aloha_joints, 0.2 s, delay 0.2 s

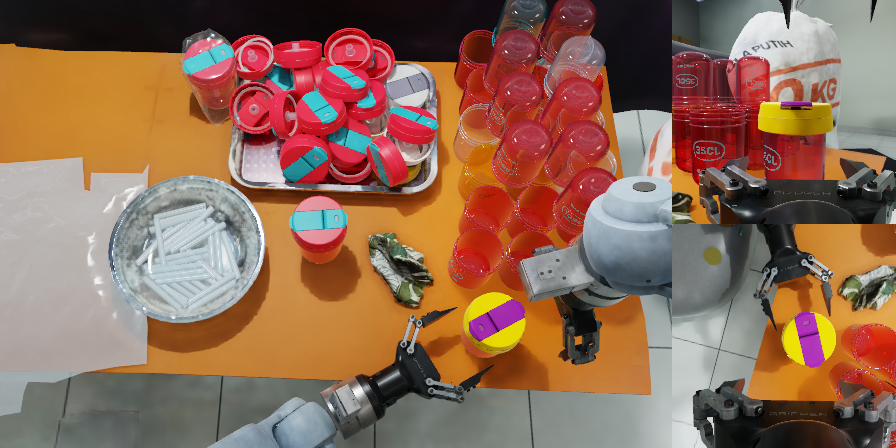R joints -119 -30 64 119 23 -33 -47, 333 -271 213, 0 0 -100, 98 21 0, 100. L joints 50 -79 32 -57 -15 -39 8, 347 -208 56, 48 -88 0, -88 -48 0, 98. Camera 115 2 1086, 37 0 -93, -1 -100 0
[0.870, -1.381, 0.567, -0.986, -0.256, -0.682, 0.139, 0.95, -2.077, -0.531, 1.114, 2.081, 0.406, -0.574, -0.821, 0.96]

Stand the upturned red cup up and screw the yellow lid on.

[0.908, -1.268, 0.554, -1.122, -0.283, -0.662, 0.149, 0.95, -2.062, -0.545, 1.094, 2.083, 0.428, -0.568, -0.801, 0.97]
